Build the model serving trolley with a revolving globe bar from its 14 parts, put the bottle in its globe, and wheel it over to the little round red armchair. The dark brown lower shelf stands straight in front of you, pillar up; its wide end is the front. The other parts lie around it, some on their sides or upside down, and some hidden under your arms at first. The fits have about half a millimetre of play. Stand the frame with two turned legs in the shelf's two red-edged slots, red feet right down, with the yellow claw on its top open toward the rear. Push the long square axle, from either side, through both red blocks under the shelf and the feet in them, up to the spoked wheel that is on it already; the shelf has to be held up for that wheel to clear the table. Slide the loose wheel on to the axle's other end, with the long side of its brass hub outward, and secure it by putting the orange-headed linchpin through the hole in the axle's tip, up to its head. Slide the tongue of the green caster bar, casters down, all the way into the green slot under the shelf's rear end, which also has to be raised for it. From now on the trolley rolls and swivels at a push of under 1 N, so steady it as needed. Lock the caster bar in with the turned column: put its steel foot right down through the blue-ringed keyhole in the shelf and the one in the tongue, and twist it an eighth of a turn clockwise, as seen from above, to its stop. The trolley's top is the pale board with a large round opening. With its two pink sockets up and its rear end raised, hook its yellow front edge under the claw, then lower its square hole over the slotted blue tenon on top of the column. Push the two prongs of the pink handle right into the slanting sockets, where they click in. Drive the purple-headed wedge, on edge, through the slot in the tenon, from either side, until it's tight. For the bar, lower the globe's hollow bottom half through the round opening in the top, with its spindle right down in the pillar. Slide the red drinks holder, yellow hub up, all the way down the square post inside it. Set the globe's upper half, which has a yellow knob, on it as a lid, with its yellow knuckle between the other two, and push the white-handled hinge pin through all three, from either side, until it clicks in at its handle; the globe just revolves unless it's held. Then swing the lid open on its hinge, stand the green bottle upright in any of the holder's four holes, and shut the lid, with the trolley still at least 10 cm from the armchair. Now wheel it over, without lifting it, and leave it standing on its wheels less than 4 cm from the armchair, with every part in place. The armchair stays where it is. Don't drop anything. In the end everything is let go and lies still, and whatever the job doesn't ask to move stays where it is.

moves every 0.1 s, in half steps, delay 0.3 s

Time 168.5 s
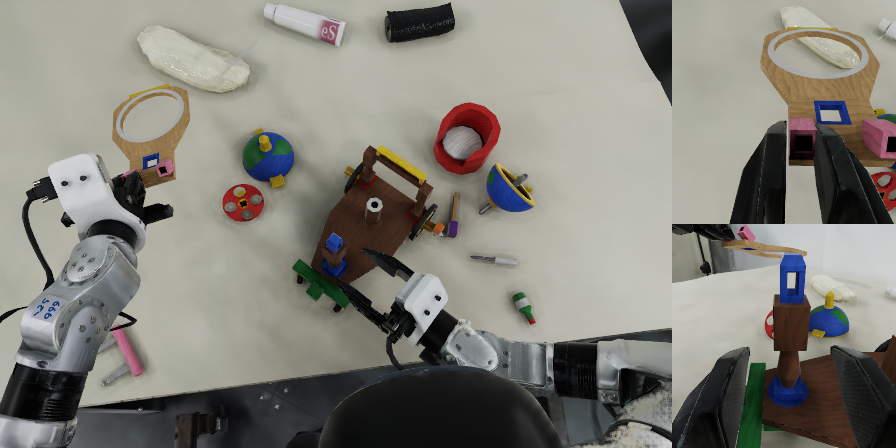C568 R504650298421501562562500579046e582630262 L437637325484543589596487524014e436617240

L565474510499524492490e513508528
L575466513501530490490e514510532
L576464501501532492490
L573460492503532494490
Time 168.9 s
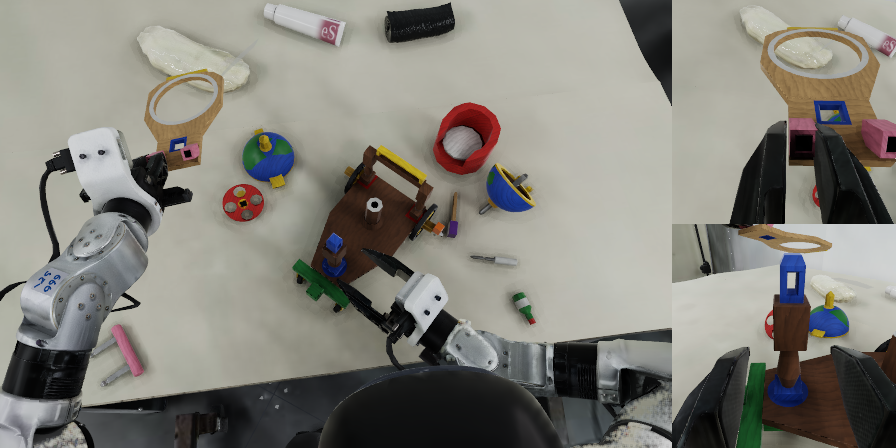C568 R504650298421501562562500579046e582630262 L447633328497546589598483512014e437616245

L572468488503530494490
L575470477505532495490
L578472467507534495490e504512500
L572472466507532495490e504516502
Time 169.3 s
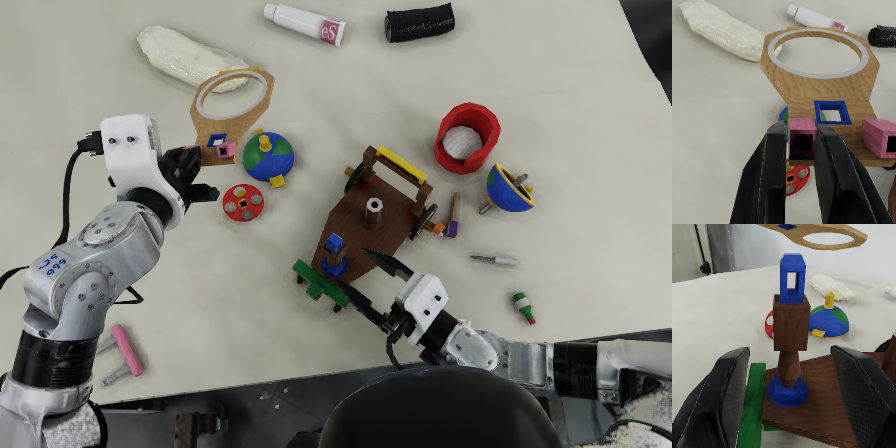C568 R504650298421501562562500579046e582630262 L459629328514547587598479495014e439617248

L567474459508532499490
L564478449508534503490
L565484447506534503490
L563486443507532505490
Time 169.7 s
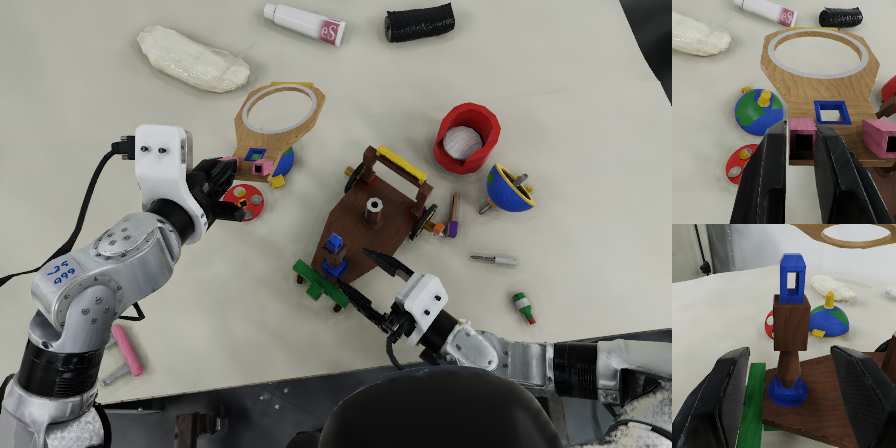C568 R504650298421501562562500579046e582630262 L470627322530546584595477478014e439618247

L557492442509530507490e497512488
L553492444509530509490e499512490
L534486468507520505490
L525492473507516509490
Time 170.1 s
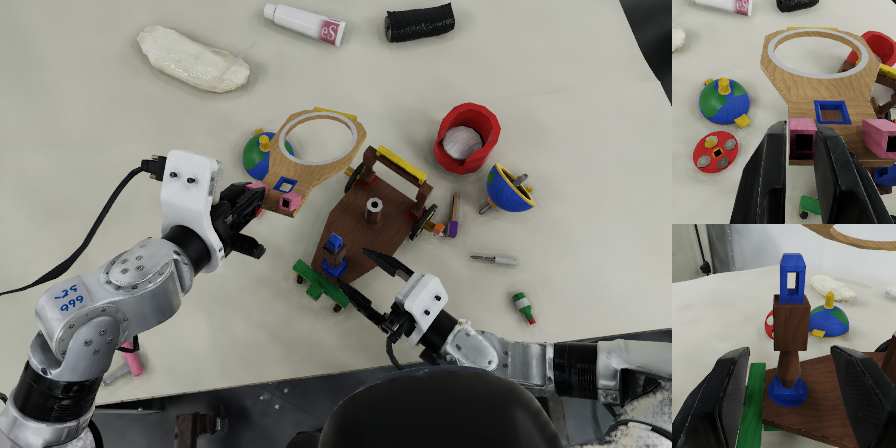C568 R504650298421501562562500579046e582630262 L480627313543546577590482461014e438618244

L523500473505516509490
L526500471505516511490
L521498478505514509490
L516498482505510507490
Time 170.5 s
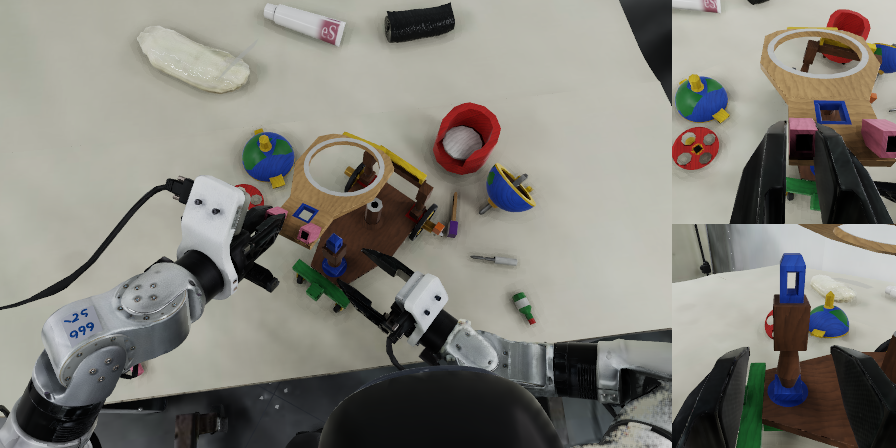C568 R504650298421501562562500579046e582630262 L485627305550547573586488450014e437620243

L511496489504506502490
L513498495504506504490
L514500500503506506490
L516506498503508508490
